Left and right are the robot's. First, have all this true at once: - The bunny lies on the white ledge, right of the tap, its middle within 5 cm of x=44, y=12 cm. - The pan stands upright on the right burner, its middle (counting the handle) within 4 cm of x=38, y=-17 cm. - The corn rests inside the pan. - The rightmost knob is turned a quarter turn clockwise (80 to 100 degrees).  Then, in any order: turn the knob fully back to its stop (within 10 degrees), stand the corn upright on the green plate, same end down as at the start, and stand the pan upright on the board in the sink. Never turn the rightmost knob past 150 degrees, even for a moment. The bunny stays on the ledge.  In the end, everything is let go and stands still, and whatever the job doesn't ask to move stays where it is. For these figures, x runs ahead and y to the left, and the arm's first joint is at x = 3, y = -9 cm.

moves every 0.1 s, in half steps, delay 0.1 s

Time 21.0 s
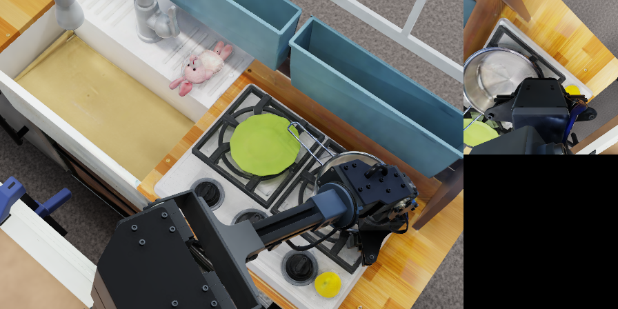C568 R541682296497600499496501600025

R502452502500464498500
R501452496502464498513
R496460490502464498513
R490474479501466496508
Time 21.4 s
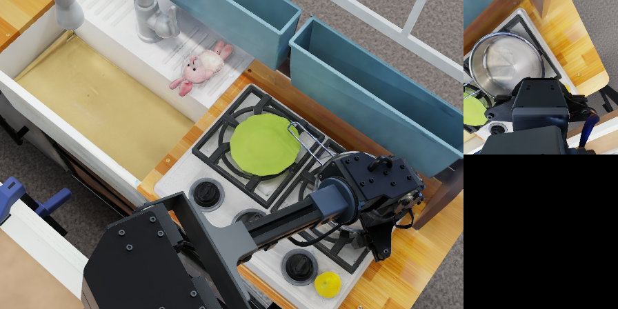C568 R541676295495600498469501595033

R485484472501466496500
R480492465500466498500
R482496464500466498500
R480496463502466498500
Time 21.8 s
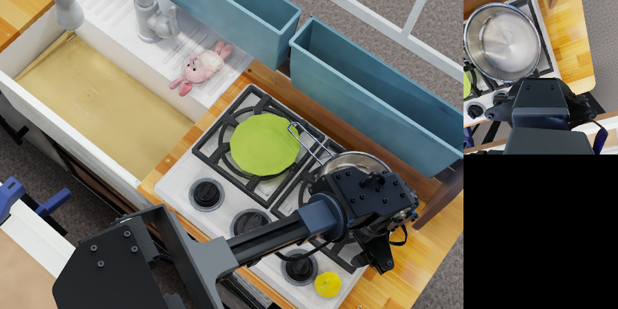C568 R538674290495600497445500584037

R480498465502466498500
R488496478502480498500
R491500483502482498500
R491504483501476496500
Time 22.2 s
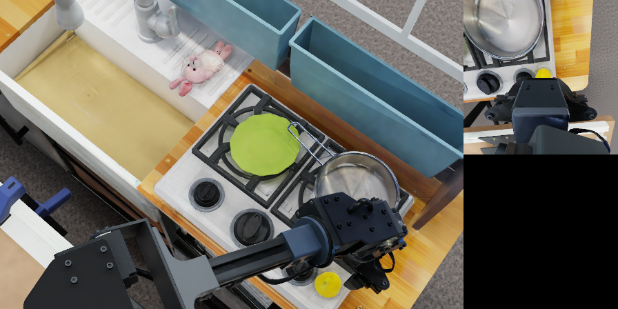C568 R535675284495600496429499570037

R491504483500480498500
R494504491500490498500
R497506494
R499506496
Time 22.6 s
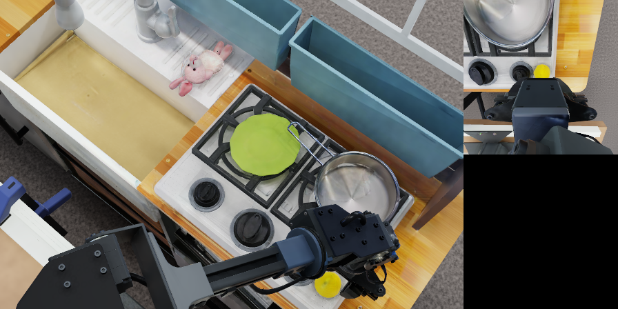C568 R533677281496600496422499562037

R499508496
R499510496
R497510496
hold
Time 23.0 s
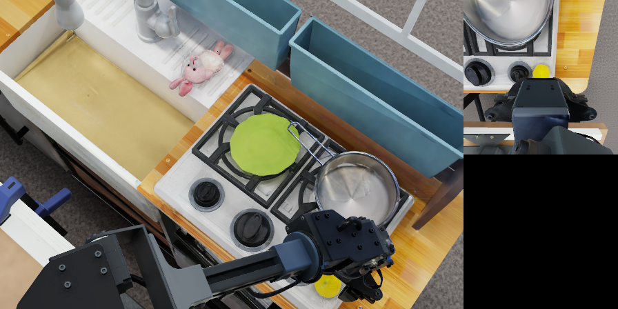C568 R533679281497600497421500562037

hold
R500496500
R500496500
hold
R500518500
R500536502
R500540502
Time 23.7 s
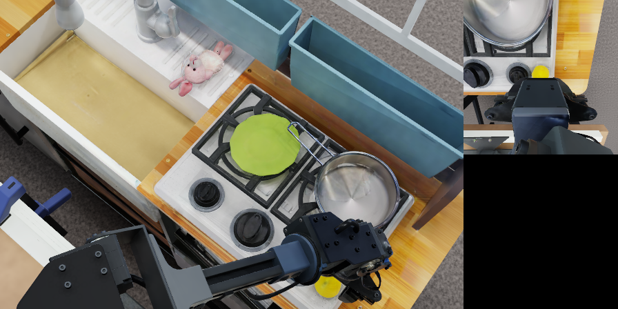C568 R533680281499600497421501562037

R496540501
R496522503500498502462
R498508502500498502462
R500504502500500500473
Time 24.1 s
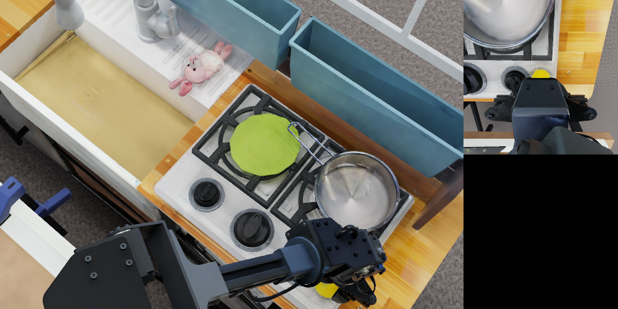C568 R533686280499600497421501562027

R500502502500500500474
R498502502500500502474
R501476504
R501450504
R505438503
